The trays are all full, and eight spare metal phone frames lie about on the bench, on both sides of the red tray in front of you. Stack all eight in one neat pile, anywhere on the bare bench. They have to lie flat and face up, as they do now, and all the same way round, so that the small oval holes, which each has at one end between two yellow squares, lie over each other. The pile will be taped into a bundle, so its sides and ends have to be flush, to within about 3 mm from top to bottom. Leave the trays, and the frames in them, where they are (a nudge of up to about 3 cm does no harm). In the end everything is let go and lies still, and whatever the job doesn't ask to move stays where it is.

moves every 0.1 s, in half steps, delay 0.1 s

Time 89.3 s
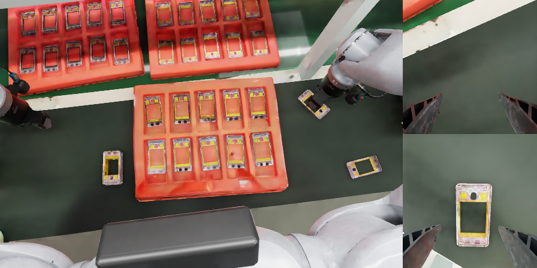C575 R590698332500600500425500434065e602576280 L389682306500600500597500474065e396555260

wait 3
R499514497
R498526495
R498534495
R499536497
R498526499
R498514499
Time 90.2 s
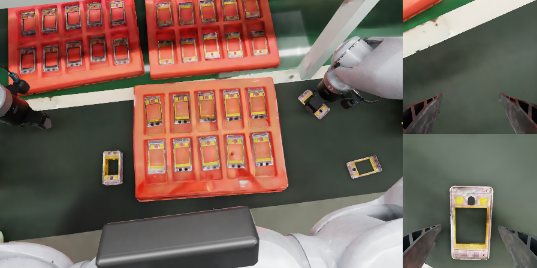C575 R590704331500600500425500434065e600579282 L389682306500600500597500474065e396555260

R499504502500500500478
R499502502502500501478
R499500502502500501487
R499500502500500500495
R499500502500500500495
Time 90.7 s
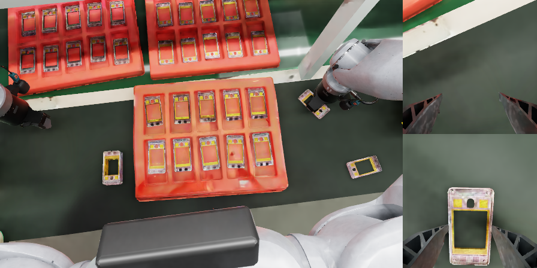C575 R590705331500600500425500434048e600580283 L389682306500600500597500474065e396555260

R500500500500500500495
R498500499500500500505
hold
R496482498
R493464497
R470428494502504501500
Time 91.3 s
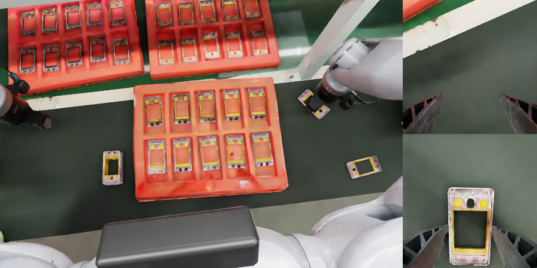C575 R589703330501600500425500434048e601579282 L389682306500600500597500474065e396555260

R448402489502508501500
R409404484503510503500
R387420481503512503500e500462489
R371454471501512503500e476466521
R374480469503510499500
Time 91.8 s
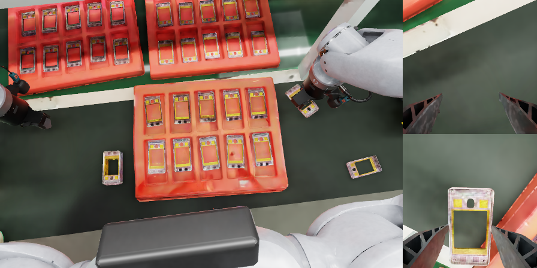C575 R570685325500600500418500443048e604571277 L389682306500600500597500474065e396555260

R372496464500508500500
R372500460498508499500
R373500461498510499500e423486566
R372500460498510499500
R373500461501508498500
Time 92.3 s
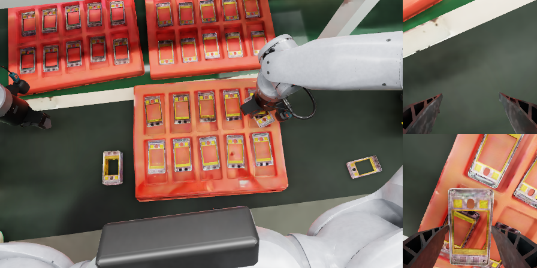C575 R538683316499600500411499455048e590567289 L389682306500600500597500474065e396555260

R370502459501508498500
R370502459498508499500
R369502461500508500500
R371502462500510500500
R370502459500510500500e398536527
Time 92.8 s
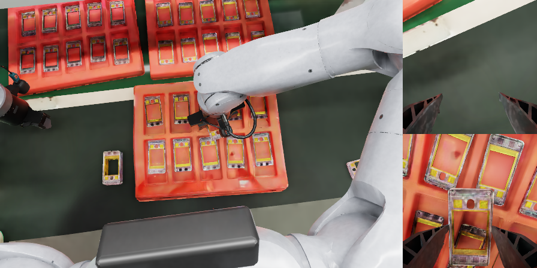C575 R507683307500600500406500466048e566570302 L389682306500600500597500474065e396555260

R369502461500510500500e396540520
R366504457499510502500
R366502457500512500500
R366502457500512500500
R366502457499510502500
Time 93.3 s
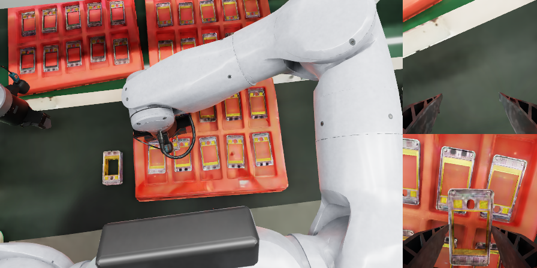C575 R475683298501600500402501479048e540578305 L389682306500600500597500474065e396555260

R367502456499512502500
R371508457500512500500
R372514458500512500500
R396534463499508502500
R418548468499506502500e434568451
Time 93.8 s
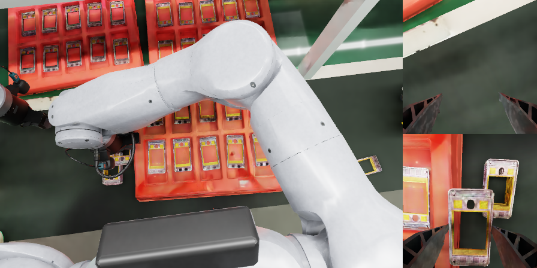C575 R444685290500600500400500491048e514588297 L389682306500600500597500474065e396555260

R456544480e464560466
R478532480
R494522489
R499518493
R500510496
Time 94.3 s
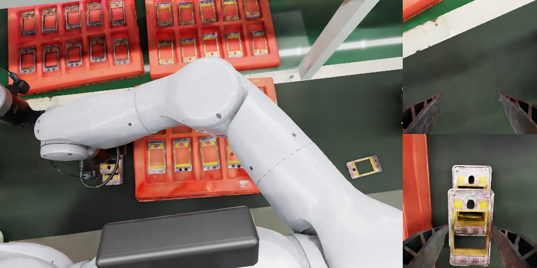C575 R436694286500600500400500493048e506598291 L389682306500600500597500474065e396555260

Re503514499
Re504512500
hold
hold
hold
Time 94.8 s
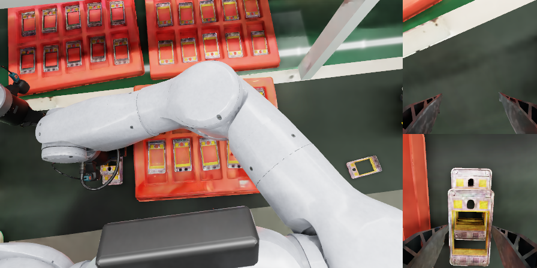C575 R436694285500600500400500493048e506600290 L389682306500600500597500474065e396555260

hold
R501504487
R503508473
R503512467
R502514468
R501512481e505526493
R500510489e507528494
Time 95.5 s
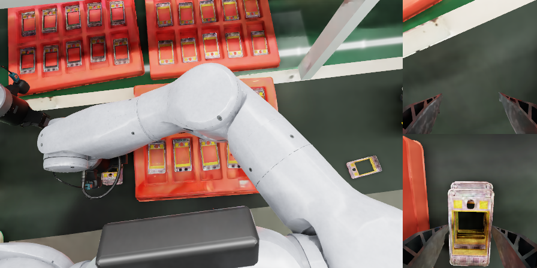C575 R436696281500600501400500493048e506601290 L389682306500600500597500474065e396555260

R500508489
R500504494
hold
hold
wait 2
R500500500500500500519
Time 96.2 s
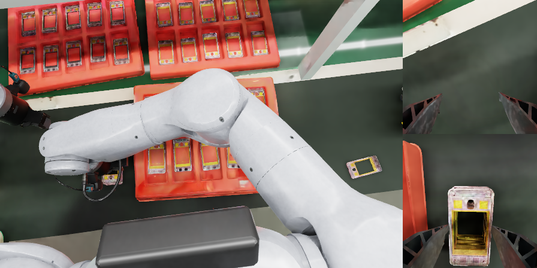C575 R436698280500600500400500493048e507604289 L389682306500600500597500474065e396555260

R500500500500500500519
R500482500500500500512
R500466500
R510438506500502500500
R522420514500506500500
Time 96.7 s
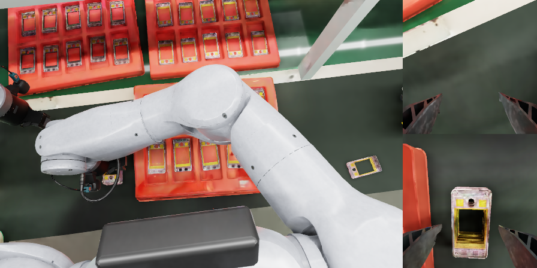C575 R437693279500600500400500493066e509602291 L389682306500600500597500474065e396555260

R555442529502512501500
R581472540502518501500
R611492546500524500500
R623496547500526500500
R634498543500528500500
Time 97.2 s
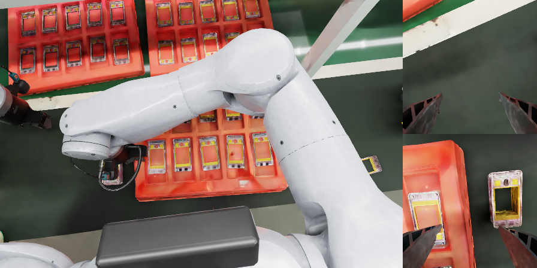C575 R455683286500600500400500507066e527595301 L389682306500600500597500474065e396555260

R637500540500528500500e629470523
R639500536501528498500e630468511
R639498536501528498500
R638500527500528500500
R640500523500530500500
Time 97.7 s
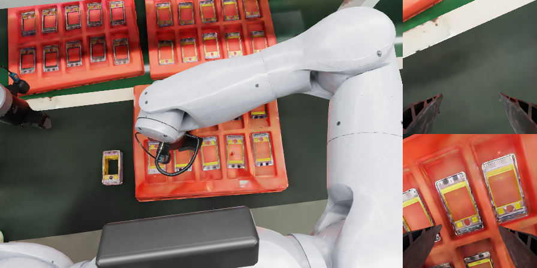C575 R487683294500600500405500530066e558590304 L389682306500600500597500474065e396555260

R638500516501530498500
R639500514501530498500
R640500508500530500500
R641498504500530500500
R639498499500530500500
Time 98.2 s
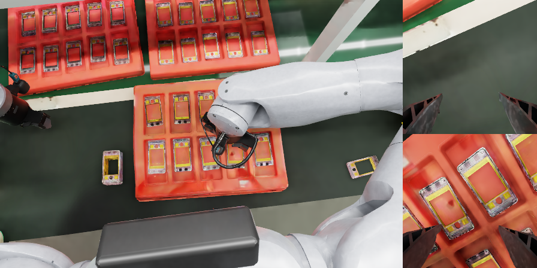C575 R521683297500600500415500552066e590586290 L389682306500600500597500474065e396555260

R637498498500530500500
R639498495500532500500
R638498490500532500500
R639500484500532500500
R637500483500532500500
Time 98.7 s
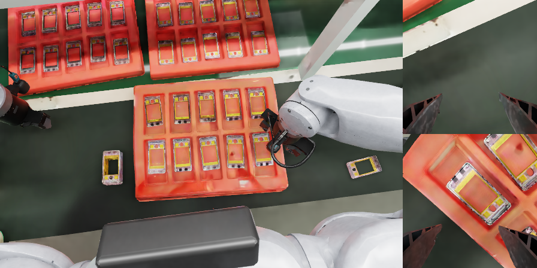C575 R555683295501600500429500570066e613584260 L389682306500600500597500474065e396555260

R637500479499534502500
R637500479502534501500
R635500476502532501500
R635502472500532500500
R637520468500532500500
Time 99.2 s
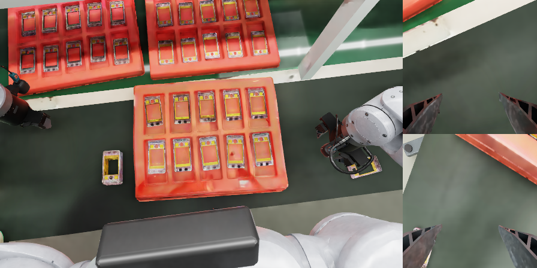C575 R588683290500600500448500586066e618587228 L389682306500600500597500474065e396555260

R636536465500532500500
R621554464499528497500
R605568466498524499500
R572554473498516499500
R546536482498510499500
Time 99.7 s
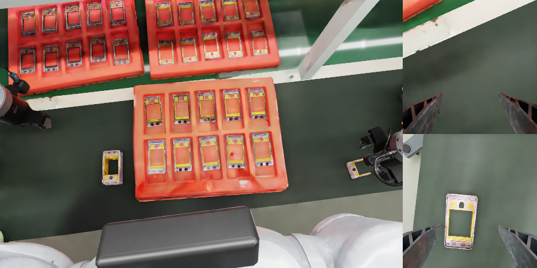C575 R618694283500600500469500595066e617587219 L389682306500600500597500474065e396555260

R518516494
R505506498
hold
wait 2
R497514501500502500500
R496526498500504500500
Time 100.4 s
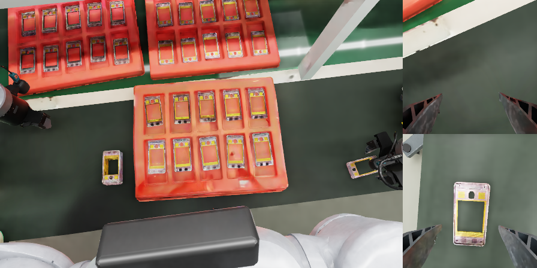C575 R622698281500600500472500596066e617587220 L389682306500600500597500474065e396555260

R497534497
R498536499500504500500
R498524499
R500514500
R499506502500498500477
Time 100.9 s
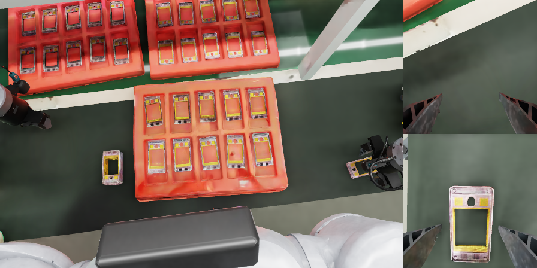C575 R621705281500600500475500597066e618587225 L389682306500600500597500474065e396555260

R499502502500500500477
R499500502500500500487
R500500500500500500495
R500500500500500500495
R500500500500500500495
R497484501500498500505
R495466502
